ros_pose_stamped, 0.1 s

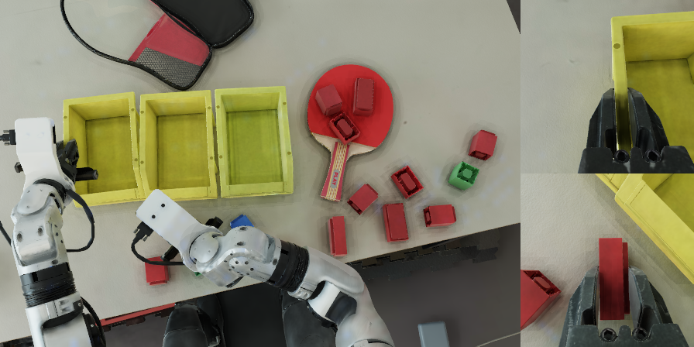R 302 59 28, 50 39 -77, 62 -79 1, 23. L 468 199 72, 79 -12 -60, -14 -99 1, 11. Camera 145 -45 838, 26 -6 -96, -23 -97 0
right_pose: {position: {x: 0.3023, y: 0.0591, z: 0.0281}, orientation: {x: -0.889, y: -0.310, z: -0.320, w: 0.106}}
right_gripper: {position: 0.0230}
left_pose: {position: {x: 0.4681, y: 0.1987, z: 0.0722}, orientation: {x: 0.891, y: -0.059, z: 0.448, w: 0.036}}
left_gripper: {position: 0.0111}

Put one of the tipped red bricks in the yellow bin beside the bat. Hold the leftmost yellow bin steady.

right_pose: {position: {x: 0.3025, y: 0.0593, z: 0.0647}, orientation: {x: -0.881, y: -0.306, z: -0.343, w: 0.113}}
right_gripper: {position: 0.0000}
left_pose: {position: {x: 0.4683, y: 0.1985, z: 0.0722}, orientation: {x: 0.891, y: -0.060, z: 0.449, w: 0.035}}
left_gripper: {position: 0.0000}
